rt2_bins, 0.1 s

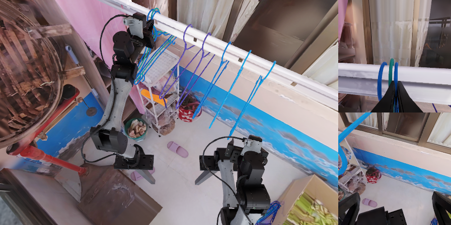R 25 -277 1312, 84 -28 -47, -27 -96 9, 98. L 438 110 1566, 88 -44 17, -45 -89 1, 5. Camera -199 15 2034, 45 3 -89, 2 -100 -2

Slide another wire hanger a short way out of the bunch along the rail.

0 128 128 128 128 128 128 0 124 125 128 128 128 129 255
